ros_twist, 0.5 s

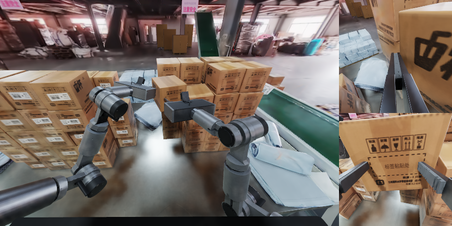R 598 -23 501, 91 36 -20, 34 -93 -10, 76. L 722 98 503, 88 -36 -30, -39 -92 -6, 0. Base. Head 0 36. Camera 141 -1 754, 81 0 -58, 0 -100 0

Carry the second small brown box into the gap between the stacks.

right_twist: {linear: {x: -0.001, y: 0.012, z: -0.053}, angular: {x: -0.02, y: 0.02, z: 0.03}}
right_gripper: {position: 0.076}
left_twist: {linear: {x: -0.004, y: 0.015, z: -0.054}, angular: {x: 0.00, y: 0.00, z: 0.02}}
left_gripper: {position: 0.000}
cmd_vel: {linear: {x: 0.000, y: 0.000}, angular: {z: 0.000}}
head: {pan: 0.00, tilt: 0.00}
